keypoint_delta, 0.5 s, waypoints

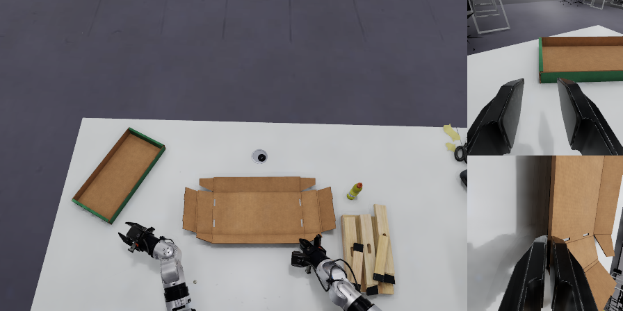R 191 1105 251, -33 67 67, 0 -71 71, 3. L -345 1043 276, -84 25 48, 49 0 87, 31. Camera 1137, -2 89 45, 100 2 0

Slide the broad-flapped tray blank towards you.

R497497387500496505500502499 L500500500502500504498500496
